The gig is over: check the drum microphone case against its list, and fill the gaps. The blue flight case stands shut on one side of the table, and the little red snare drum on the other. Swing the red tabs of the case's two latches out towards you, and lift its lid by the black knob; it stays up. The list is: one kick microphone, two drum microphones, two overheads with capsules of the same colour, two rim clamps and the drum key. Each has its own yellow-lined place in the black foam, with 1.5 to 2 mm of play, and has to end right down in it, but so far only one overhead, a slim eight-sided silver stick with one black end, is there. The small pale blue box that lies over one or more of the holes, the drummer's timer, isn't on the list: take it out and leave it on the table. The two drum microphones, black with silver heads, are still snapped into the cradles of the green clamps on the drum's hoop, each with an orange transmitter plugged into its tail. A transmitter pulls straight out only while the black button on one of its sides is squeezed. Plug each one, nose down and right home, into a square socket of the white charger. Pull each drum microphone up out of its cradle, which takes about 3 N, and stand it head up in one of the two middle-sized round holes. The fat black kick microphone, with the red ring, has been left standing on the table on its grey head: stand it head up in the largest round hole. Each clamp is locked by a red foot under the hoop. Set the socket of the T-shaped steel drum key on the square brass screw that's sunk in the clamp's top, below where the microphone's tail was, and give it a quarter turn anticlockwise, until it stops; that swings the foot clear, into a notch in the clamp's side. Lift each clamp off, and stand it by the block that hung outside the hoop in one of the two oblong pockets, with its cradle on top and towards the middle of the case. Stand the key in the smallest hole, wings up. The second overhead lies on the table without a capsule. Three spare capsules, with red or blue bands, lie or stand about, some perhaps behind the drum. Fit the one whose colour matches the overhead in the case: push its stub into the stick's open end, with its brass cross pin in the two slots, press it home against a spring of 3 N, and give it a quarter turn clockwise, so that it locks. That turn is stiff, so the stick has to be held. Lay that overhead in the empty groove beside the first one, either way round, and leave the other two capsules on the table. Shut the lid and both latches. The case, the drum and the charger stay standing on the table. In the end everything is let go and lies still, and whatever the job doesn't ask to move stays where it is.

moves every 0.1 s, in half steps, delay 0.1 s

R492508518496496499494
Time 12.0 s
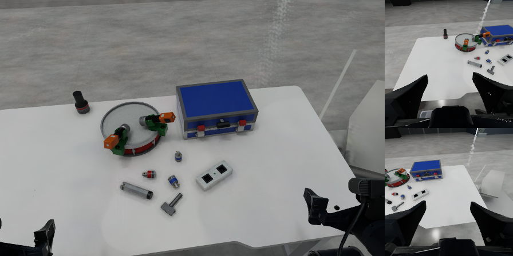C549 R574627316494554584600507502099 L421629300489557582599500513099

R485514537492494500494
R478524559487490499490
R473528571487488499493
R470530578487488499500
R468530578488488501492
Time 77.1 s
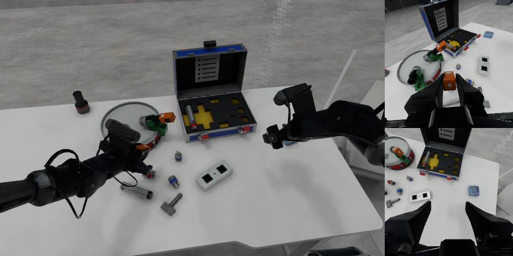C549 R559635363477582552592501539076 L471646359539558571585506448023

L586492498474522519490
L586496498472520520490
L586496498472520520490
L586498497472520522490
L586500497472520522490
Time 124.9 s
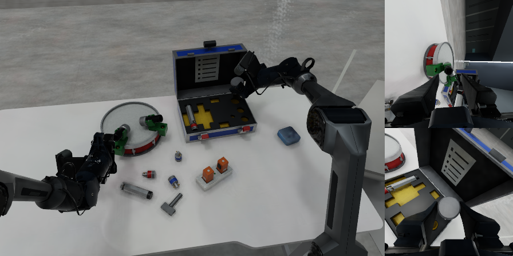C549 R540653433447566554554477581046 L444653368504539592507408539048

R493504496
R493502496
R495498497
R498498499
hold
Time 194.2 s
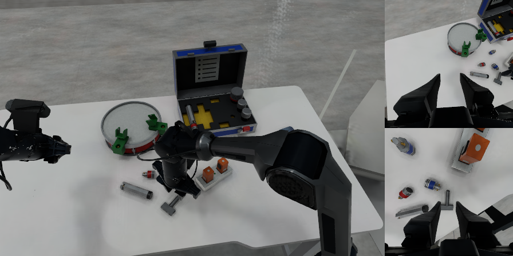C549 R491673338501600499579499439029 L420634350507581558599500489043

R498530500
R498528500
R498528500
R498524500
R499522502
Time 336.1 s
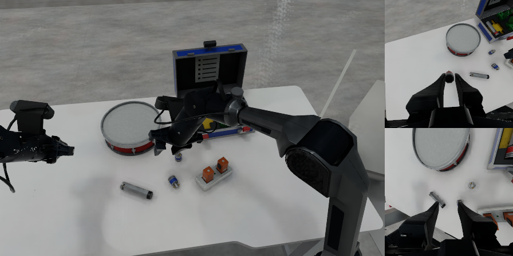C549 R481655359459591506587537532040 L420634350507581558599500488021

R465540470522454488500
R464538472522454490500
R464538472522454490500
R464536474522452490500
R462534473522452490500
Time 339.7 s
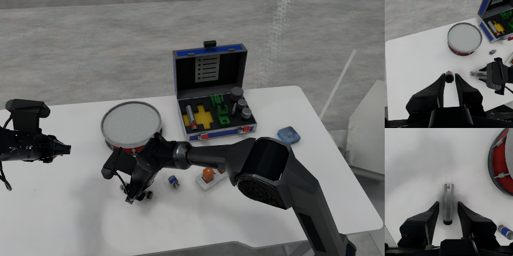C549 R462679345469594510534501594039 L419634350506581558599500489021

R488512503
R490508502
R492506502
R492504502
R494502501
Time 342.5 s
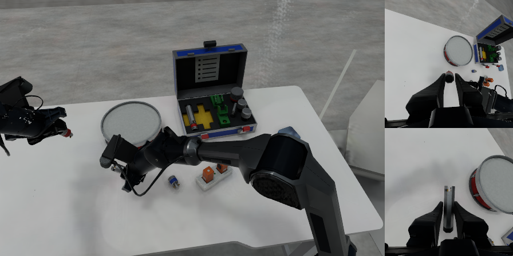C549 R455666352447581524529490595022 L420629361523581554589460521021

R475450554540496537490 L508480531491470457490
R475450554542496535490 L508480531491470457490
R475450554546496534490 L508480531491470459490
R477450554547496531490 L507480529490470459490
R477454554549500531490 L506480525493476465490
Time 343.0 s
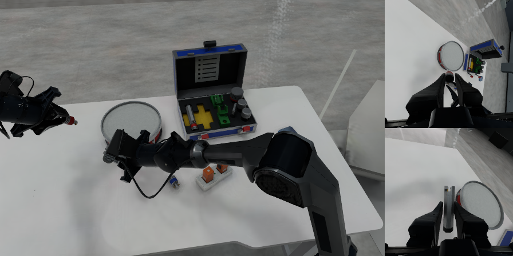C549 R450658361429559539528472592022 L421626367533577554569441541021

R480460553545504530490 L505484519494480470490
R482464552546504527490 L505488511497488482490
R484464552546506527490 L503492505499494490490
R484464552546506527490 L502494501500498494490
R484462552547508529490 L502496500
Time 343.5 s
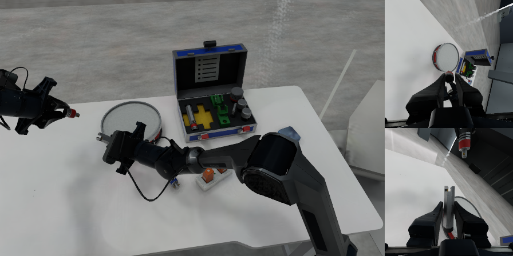C549 R444653369421532552534452581022 L422624371538574556556434550021

R484458552549510529490 L502496500
R486458549549512529490 L502496500
R489464544547512529490 L502496500
R493472543544514528490
R499480535537512522490
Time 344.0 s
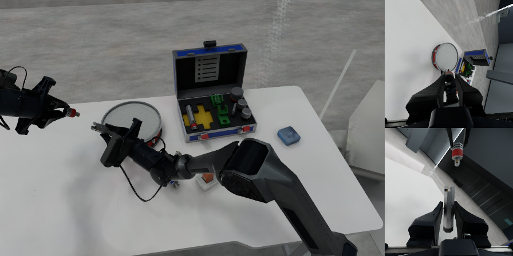C549 R439649378421501561546437562022 L422623371539573556555433550021

R503484528527510518490
R507482519518508512490 L509508504
R508480515511506510490 L515516509
R509480510508504508490 L517520510
R509482510506504507490 L515520509
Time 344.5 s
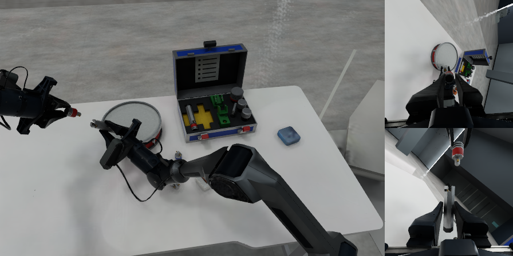C549 R438649381423488563553433552022 L423624371539573556555433550021

R509484510505504505490 L511520510
R509486510505504505490 L509520510
R506488509503502505490 L511520510
R505492505 L510522508
R503496503 L510522508
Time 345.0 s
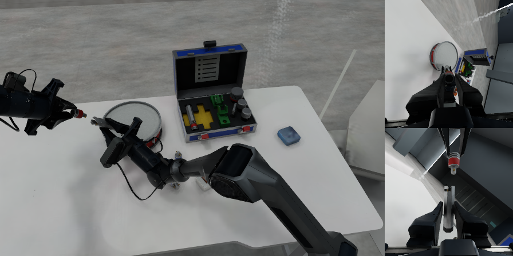C549 R439648382424485563555433550022 L425626372539573556555433550021

L508518506
L503512505
L501508504
L501508504
L501508504
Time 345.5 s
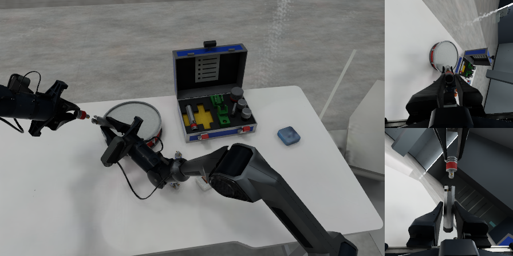C549 R439647382424485564555433550022 L426628373539573556554433550021

L500508502
L500506502
L500504500
hold
hold
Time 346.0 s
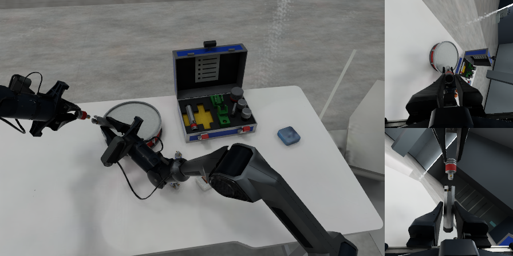C549 R439647382424485564556433550022 L426629373539573556554433550021

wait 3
L502502501
L504504501499500502490
L504506501
L504508501
L502510501497500503490
L502510501
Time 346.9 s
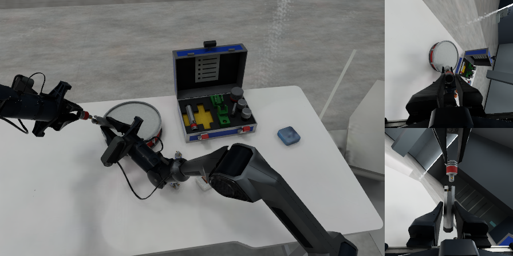C549 R439647382424485564556433550022 L428629374539573556555433550021

L500508500
hold
hold
hold
hold
hold
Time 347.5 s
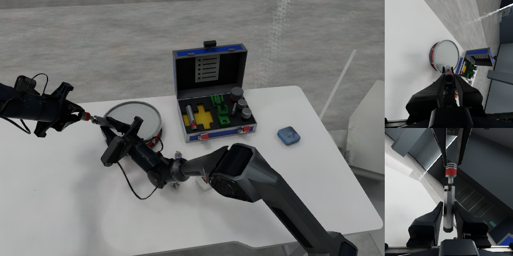C549 R439647382424485564556433550022 L428630374538574555555434551021

hold
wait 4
L500500500500500502490
hold
L500502502
L500500502500502502490
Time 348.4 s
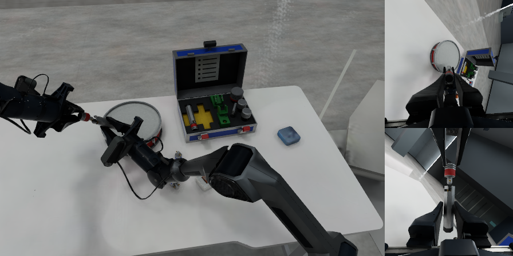C549 R439647382424485564556433550022 L428631374537575555556435551021

hold
L502502501
L503504503
L505506505
L505508505
L507510504
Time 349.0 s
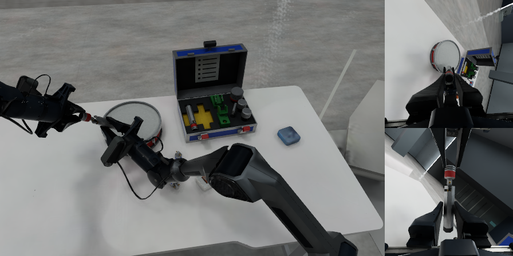C549 R439647382424485564556433550022 L428631374537575555556435551021

L507510504
L507510504
L505508503
L505506503
L502502501
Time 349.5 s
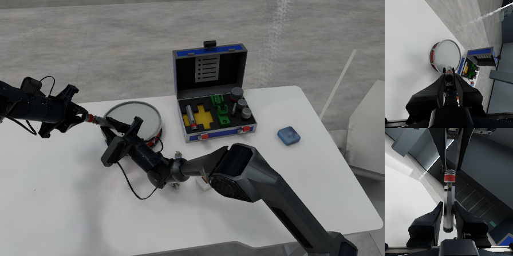C549 R439647382424485564555433550022 L429633375537575555557435551021

hold
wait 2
L502504501
L505506503
L507510504
L510512506
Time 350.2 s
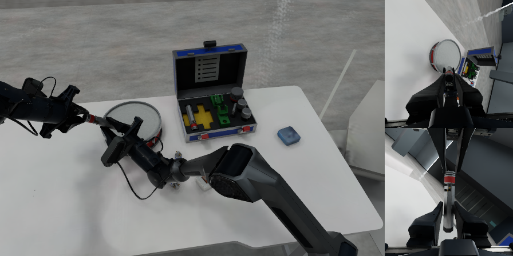C549 R439647382424485564555433550022 L430634375537575555557435550021

L510510506
L510510506
R497496497 L507508502
R497496497 L504508499
R497496495 L501506498
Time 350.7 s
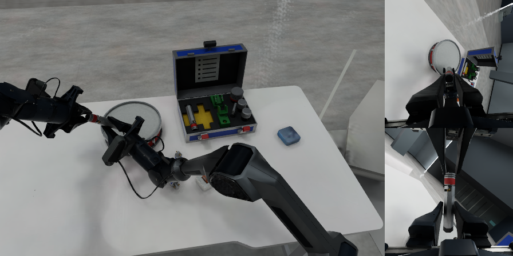C549 R440648383425486564555433550022 L431635376537575556557435550021

R497496495500498500490 L501506498500502500490
R497494495493488496490 L501506498507512504490
R497496495485476489490 L501506498513522509490
R495494495478468485490 L504502499520530513490
R495494495475464484490 L504502499525536516490
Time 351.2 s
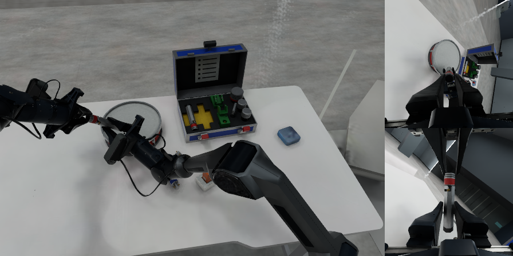C549 R440649383420491560550434557022 L431635376538573557561434544021

R496496493469462485490 L503502497528542522490
R498496492471462485490 L503502497528542520490
R496494493471462483490 L504500499527540518490
R496492493471462483490 L504500499527540518490
R496492493473462482490 L503500497529540517490
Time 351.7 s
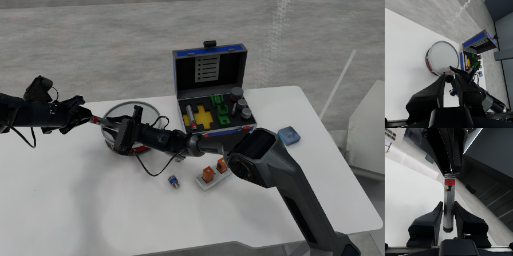C549 R439649382408511537525444579022 L431635377544567559578438513021

R498490492471462483490 L503500497529540517490
R498492492473464484490 L503500497527538516490
R498494490471466485490 L501502498524536514490
R499494490477472489490 L501504496518528512490
R499494490482480492490 L501502496512522507490
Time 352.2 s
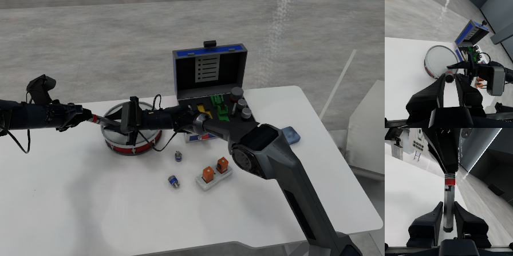C549 R439649383404527510498459591022 L431635377551561560584449481021

R500492492489488497490 L501502496507514504490
R499490494494494500490 L500500498504508501490
R499490494495496503490 L499500496503508503490
R498490492495498503490 L499500496503508505490
R496490491497498505490 L497496495503506505490
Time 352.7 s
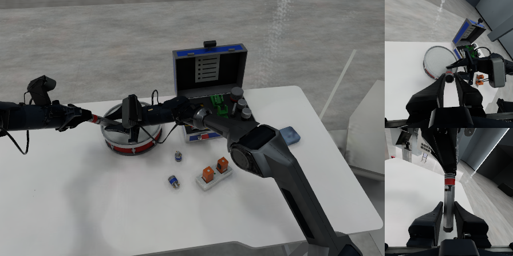C549 R440649382405531504491463592022 L431635377553560560583449476021

R493490489497500505490 L494494493501506504490
R493492489500500506490 L492490492501504504490
R496492491500502506490 L490486492499502502490
R497490495 L490484494
R498490499503504503490 L490482494
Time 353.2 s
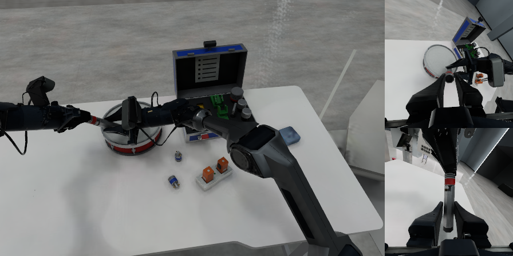C549 R439650381404529503492464593022 L431635376554561558583449477021

R498490500 L491484498
R500490502 L491484498
R501492504 L492484500
R501492504 L492484500
R501494504 L492486500
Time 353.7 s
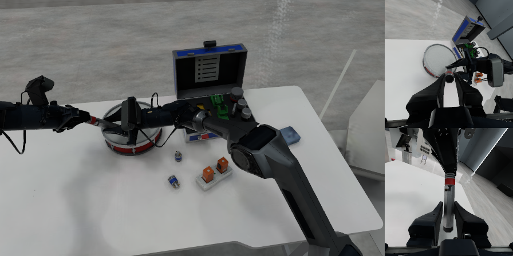C549 R439649380404528504493463593022 L431634375555561557582449476021

R501496504 L492488500
L492490502
L494494501
R501502504 L496496501
R501504504 L496498501
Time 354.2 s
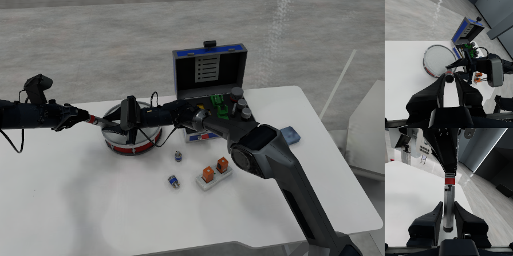C549 R438648380404527505494462592022 L430633375555561558583449475021

R501504504
R503504503
R501504504
R500502502
hold
L498498500500498500516
L498498500500498500516
L500500500500498500512
L510500498
L514500497
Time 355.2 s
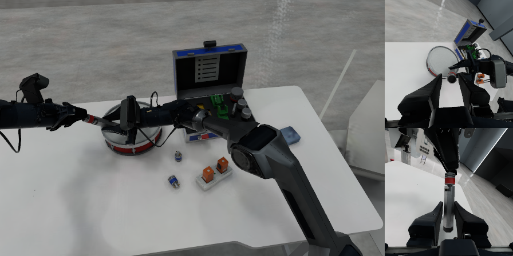C549 R438648380404527505494462592022 L428633376552561560584451477035

L514502497
L510502498
L508502498
L505502497
L505502497
L505502497
L503502497
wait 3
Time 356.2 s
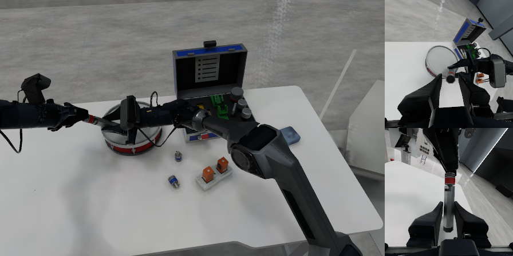C549 R438648380404527505494462592022 L429633375553561559584451476035

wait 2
L497494497
L492490492
L483480484
L473474474
R505502503498504499490 L468474465500500506505
R510502506496508499490 L467476461499498513505
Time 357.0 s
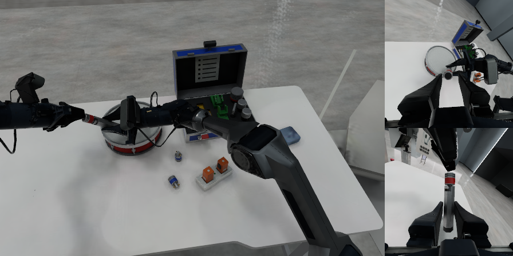C549 R438648380404528505494462592022 L427629373554560559583449476037

R527506516491520496490 L472492456496496524510
R542506528488532493490 L479508450493494531508
R555504536487542491490 L478522448493492539512
R559502536489544490490 L477528450495490545508
R563504537489546488490 L475528453496488549512
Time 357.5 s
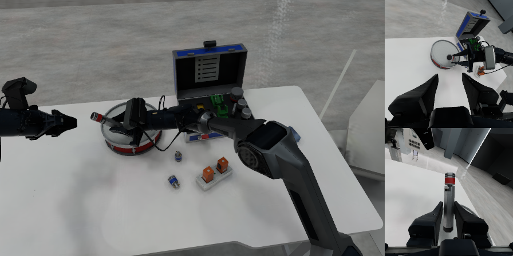C549 R445650383407533517507470595022 L424628362543570558590462479053

R567508536489546488490 L474526453496488549509
R569510536490546486490 L472522456498488548510
R571512534490546486490 L471518460499488546506
R571510534490546484490 L475512473501490537500
R572512533488546485490 L478506485503492528500
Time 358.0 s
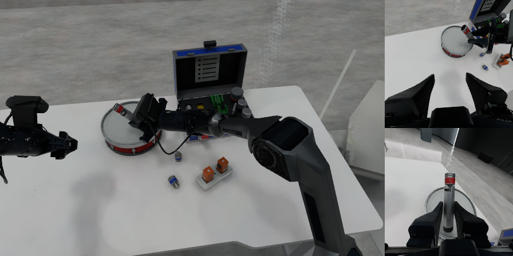C549 R459653391421544543536476590022 L422633351517581556598490485069

R572512531488544485490 L483500498504494517500
R571512529488544485490 L486496503505496511500
R573514529485542483490 L487494507504498507500
R578514530483542484490 L490494509505498505500
R577514528482542486490 L490494509505498505500
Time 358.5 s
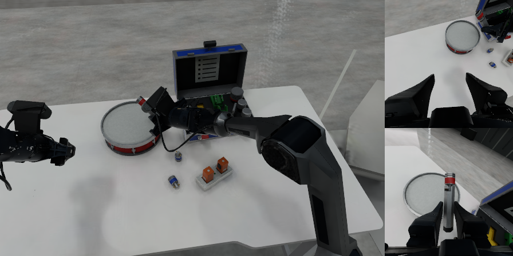C549 R474655398443556560561480576022 L421635348509583555599498488069

R577514528480542487490 L490494509505498505500
R575510528478540487490 L492496508505500505500
R578506532479540489490 L495496505
R578506532477538491490 L497498503
R578512530475538492490
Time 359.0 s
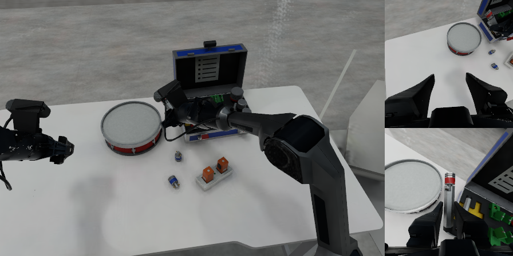C549 R488658403467569564580485558022 L420634349507582557599500488069

R578516530473536492490
R577520526469536493490
R577522526468534496490
R572520523469532500490
R551516514477522500490
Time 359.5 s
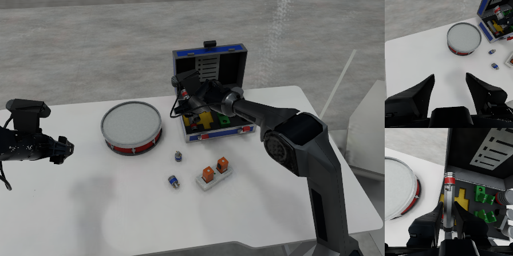C549 R503660410485582556593493535022 L420634349507581558599500488069

R542518510479516499490
R537520509482512501490
R533520508484512500490
R526524504487508499490
R519524501491504498490
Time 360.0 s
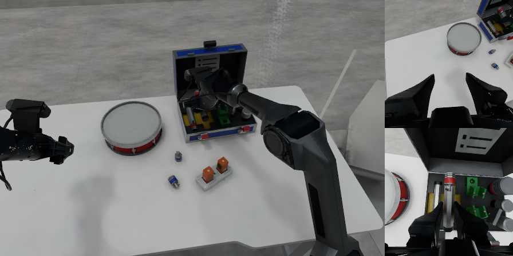C549 R512664413490588546598500522022 L420634349507581558599500488069

R510524499493500498490
R508522500
R508516500498500499490
R506516500
R504520501
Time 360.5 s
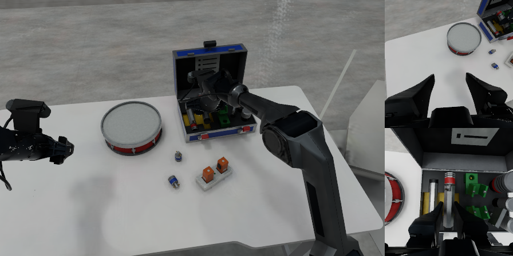C549 R513667413491590543598501520022 L420634349507581558599500488069

R504520499
R503516497
R506510499
R504508499
R504506499
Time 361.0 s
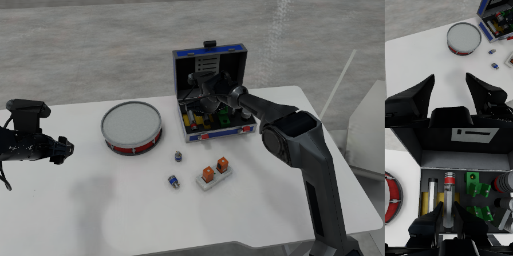C549 R513668413490590543598501520022 L420634349507581558599500488069

R504506499
R504506499
R504504501
hold
hold
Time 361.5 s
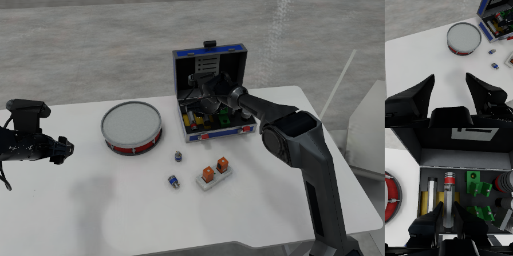C549 R513669412491590543598500520022 L420634349507581558599500488069

hold
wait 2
R500504500498498499490
R500506500
R500512500493500498490
R498514499491500498490
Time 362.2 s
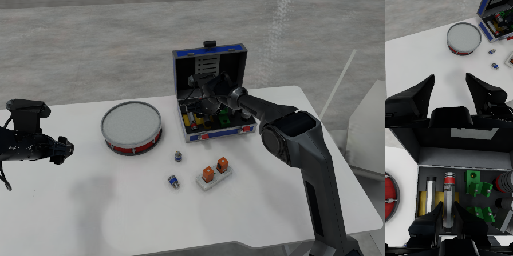C549 R513670413491590543598500521022 L420634349507581558599500488069

R498508499494500500490
R497506497494500500490
R497506497
R496504493
R495504489
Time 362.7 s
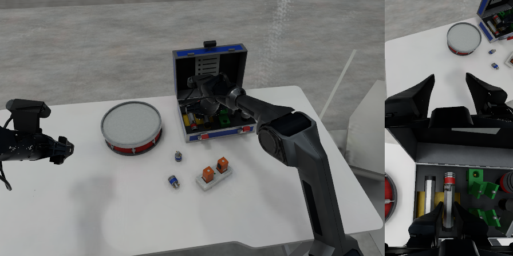C549 R513672413492591540598499521022 L420634349507581558599500488069

R497504486
R498506484
R500504484
R499498488
R498492492
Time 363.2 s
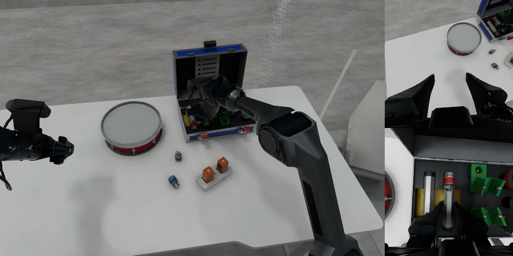C549 R513674411492592539598499521022 L420634349507581558599500488069

R499492494
R499492494
R498492492
R498492492
R499494494
R501496496
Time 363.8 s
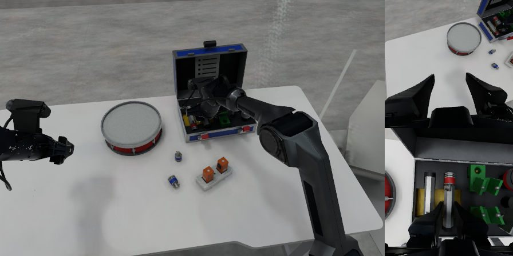C549 R513673411492591540598499521022 L420634349507581558599500488069

R501500496
R501500496
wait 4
R500502500496500499490
R502504500
R504506499491500498490
R504512499489498497490
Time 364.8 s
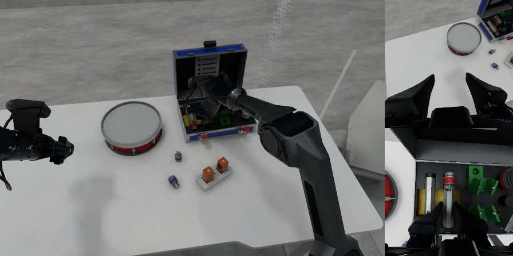C549 R513672411492592539598500520022 L420634349507581558599500488069

R502516500487498497490
R501518498487498497490
R502520500491500498490
R502522501493500498490
R502524501493500498490
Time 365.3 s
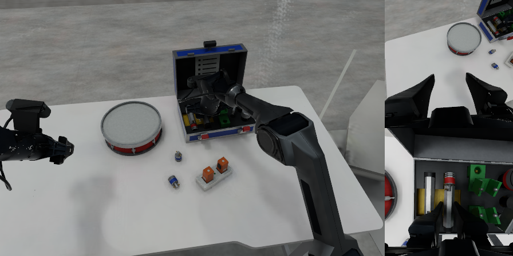C549 R513672411493594533598500520022 L420634349507581558599500488069

R500526502493498498490
R500522502
R500518502
R502516501
R502514501
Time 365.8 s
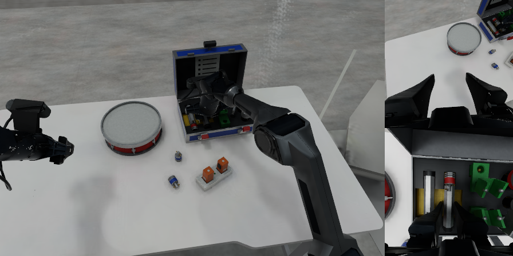C549 R513674411494595531598500521022 L420634349507581558599500488069

R502514501
R500512502
R500508502
R500506502
R502504501
